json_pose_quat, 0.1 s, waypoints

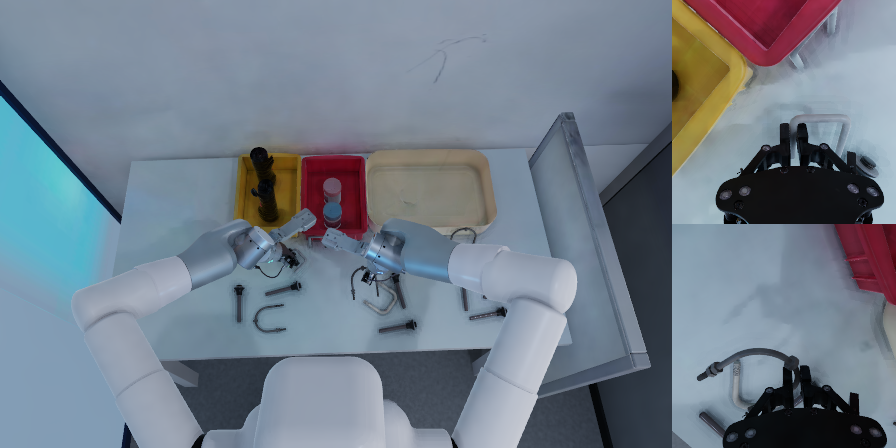R 444 -93 88, 23 9 -97, 89 -42 17, 7. L 502 116 48, 33 -24 -91, -72 -69 -8, 6. Camera 10 -15 1262, 43 1 -90, 1 -100 0
{"right": {"position": [0.444, -0.093, 0.088], "rotation": [0.024, 0.835, 0.537, 0.119], "gripper": 0.007}, "left": {"position": [0.502, 0.116, 0.048], "rotation": [0.043, 0.897, -0.390, 0.204], "gripper": 0.006}}

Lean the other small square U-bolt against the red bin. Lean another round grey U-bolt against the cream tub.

{"right": {"position": [0.459, -0.120, 0.095], "rotation": [0.045, 0.840, 0.515, 0.164], "gripper": 0.000}, "left": {"position": [0.505, 0.088, 0.049], "rotation": [0.071, 0.887, -0.373, 0.264], "gripper": 0.000}}
